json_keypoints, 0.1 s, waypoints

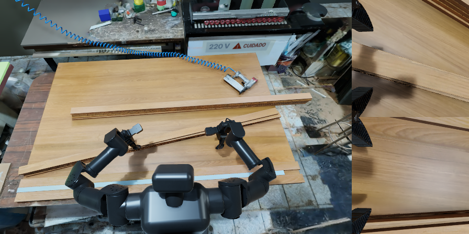R 441 -302 91, -1 18 -98, 99 13 1, 99. L 469 247 125, 29 -23 -93, -87 -47 -16, 92. Camera -108 -2 1424, 50 -3 -87, -6 -100 0
{"right": {"points": [442.5, -324.1, 209.3, 382.4, -310.1, 90.5, 500.3, -294.5, 92.2]}, "left": {"points": [433.9, 273.7, 236.2, 420.6, 220.4, 115.8, 517.6, 272.9, 133.6]}}

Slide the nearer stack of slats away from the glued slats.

{"right": {"points": [462.1, -308.2, 210.4, 401.6, -299.3, 91.2, 519.5, -282.1, 92.2]}, "left": {"points": [440.1, 273.0, 232.1, 419.8, 225.7, 110.0, 520.0, 273.8, 126.4]}}
